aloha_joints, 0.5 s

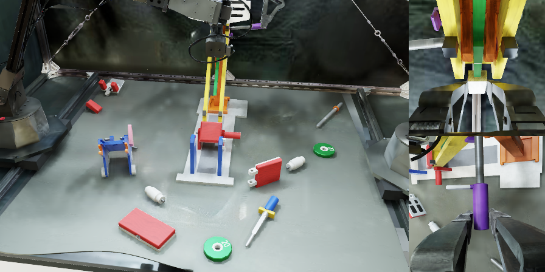R joints -52 16 -18 34 92 -46, 269 -110 256, -38 43 -82, 91 1 -42, 13. L joints 10 26 -13 80 79 78, 299 0 295, 97 2 -24, -2 100 -1, 21. Camera -745 -87 587, 82 11 -56, 13 -99 0
[0.169, 0.456, -0.226, 1.395, 1.384, 1.368, 0.32, -0.914, 0.283, -0.311, 0.601, 1.613, -0.794, 0.20]

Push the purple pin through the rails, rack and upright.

[0.169, 0.456, -0.226, 1.395, 1.376, 1.368, 0.00, -0.924, 0.265, -0.285, 0.604, 1.604, -0.809, 0.09]
